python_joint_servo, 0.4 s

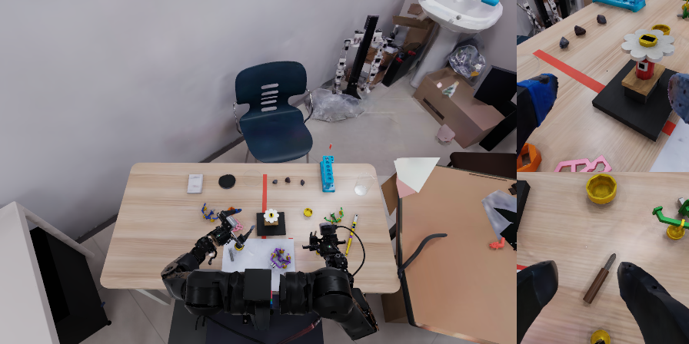R joints -15 30 -9 89 31 3 -15, 296 -203 86, 77 17 -61, 16 -98 -8, 38. L joints -20 -37 57 56 -25 -18 -39, 339 81 127, 65 -75 -15, -76 -64 -11, 80. Camera -139 9 1249, 53 2 -85, 1 -100 -2
right.servo_j([-0.268, 0.532, -0.165, 1.549, 0.547, 0.047, -0.260])
right.gripper.move(0.038)
left.servo_j([-0.356, -0.638, 0.994, 0.980, -0.431, -0.307, -0.687])
left.gripper.move(0.080)

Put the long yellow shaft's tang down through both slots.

right.servo_j([-0.331, 0.542, -0.058, 1.577, 0.619, -0.071, -0.353])
right.gripper.move(0.037)
